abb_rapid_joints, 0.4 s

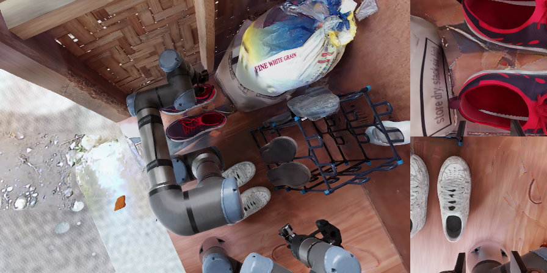R joints -53 -65 -96 -117 95 28, 270 -147 409, -15 -2 -99, 15 -99 0, 44. L joints -9 -75 -128 -74 75 176, 250 495 163, 25 -15 -96, -97 5 -26, 43. Camera 143 207 1368, 3 7 -100, 90 -43 0
T_ROB_R: MoveAbsJ [-53.2,-65.1,-95.6,-117.1,94.6,27.8], vmax, fine, tool0;
T_ROB_R: g_MoveTo 44.2;
T_ROB_L: MoveAbsJ [-8.6,-74.9,-127.8,-73.9,74.5,175.9], vmax, fine, tool0;
T_ROB_L: g_MoveTo 43.1;

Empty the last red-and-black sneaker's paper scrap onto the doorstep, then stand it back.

T_ROB_R: MoveAbsJ [-53.8,-65.8,-94.5,-118.1,94.5,27.2], vmax, fine, tool0;
T_ROB_R: g_MoveTo 44.6;
T_ROB_L: MoveAbsJ [-12.4,-78.0,-129.1,-68.3,74.0,175.0], vmax, fine, tool0;
T_ROB_L: g_MoveTo 43.6;
